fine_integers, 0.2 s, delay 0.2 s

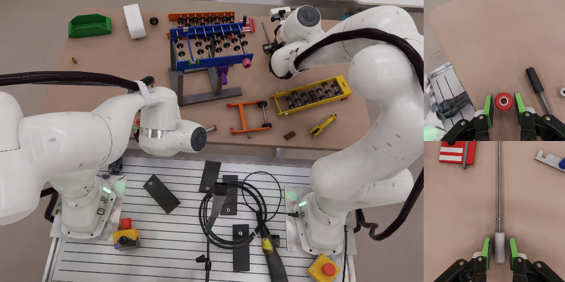R 575 -236 19, 37 10 -92, 25 -97 0, 26. L 217 245 21, 40 66 -64, 86 -51 0, 32. Camera -258 -27 1010, 40 1 -92, 6 -100 1
57474,-23558,1916,-30087,-3803,-6032,2624,21667,24461,2113,-21909,-12419,-10277,3180

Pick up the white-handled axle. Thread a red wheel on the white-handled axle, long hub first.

57555,-23452,1606,-30069,-3807,-6149,0,21709,24417,1768,-21897,-12429,-10288,0
